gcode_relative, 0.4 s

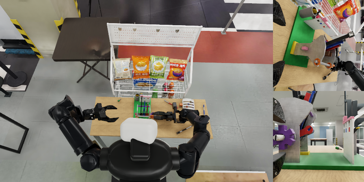R 397 -123 72, 6 100 -1, 0 -1 -100, 64. L 384 153 148, 24 -85 -47, -96 -26 0, 80. Camera -112 20 1347, 50 -1 -86, 0 -100 1

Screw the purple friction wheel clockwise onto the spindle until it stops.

T1 G91 G1 X0.3 Y0.5 Z-0.2 A-0.4 B-7.1 C0.1 S65.7
T2 G91 G1 X0.0 Y0.0 Z0.0 A0.0 B0.0 C0.0 S80.4
